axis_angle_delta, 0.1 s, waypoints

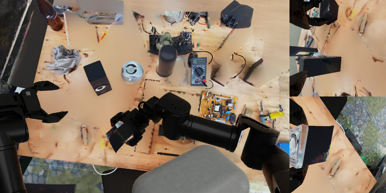R 296 126 71, -14 53 -84, 86 48 16, 78. L 444 289 192, 11 -70 -70, 98 21 -5, 92. Camera 164 49 1202, 23 -5 -97, -20 -98 0

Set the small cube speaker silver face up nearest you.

right position: 2.8 -1.6 1.0; rotation: -0.53 -0.61 0.58 18.9; gripper: 5.4
left position: 0.1 0.1 0.0; rotation: 0.51 -0.78 -0.36 0.6
